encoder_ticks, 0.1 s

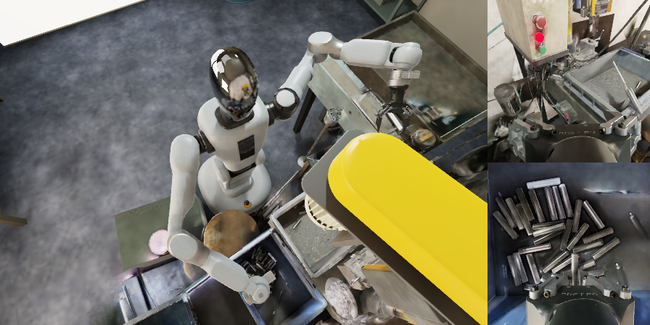R joints 12 63 -74 60 9 -25 -64, 590 -207 -151, 4 -1 -100, 99 10 4, 10. L joints 161 -36 -143 -89 -53 30 80, 295 582 293, 71 -39 -58, -49 -87 -2, 102. Camera 449 -196 1212, -32 16 -93, 45 89 0
2183,2767,1203,2728,2156,1764,1317,10,3885,1637,425,1035,1446,2391,2963,102

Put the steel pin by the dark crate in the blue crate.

2180,2769,1202,2724,2154,1765,1319,0,3885,1637,425,1035,1446,2391,2963,102
